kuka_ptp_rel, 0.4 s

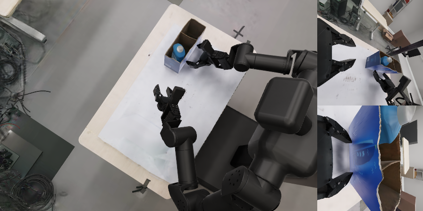R joints 10 -28 14 -96 -37 24 -19, 450 -297 19, 74 -2 -67, -3 -100 0, 108. L joints -17 32 -48 -114 -6 43 -22, 459 -6 152, 52 -57 -64, -85 -38 -37, 51. Camera 298 303 1442, 10 -17 -98, -85 -53 1

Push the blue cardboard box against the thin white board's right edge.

R: PTP_REL {A1 -9.12, A2 1.12, A3 1.52, A4 8.29, A5 0.70, A6 1.56, A7 4.32}
L: GRIP(50.5)
